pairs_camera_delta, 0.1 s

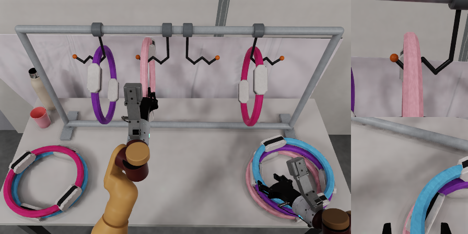R 301 206 932, -34 -25 91, 92 -30 26, 55. L -96 -80 888, 2 -73 68, 100 0 -2, 22. Camera 1008, -1 -62 -79

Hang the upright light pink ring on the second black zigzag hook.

R: position x=+2 y=+4 z=+10 rotation rx=+0.3 ry=+0.2 rz=-0.3 grip=+1 | L: position x=+40 y=+5 z=+5 rotation rx=+0.1 ry=+0.2 rz=+0.7 grip=-22
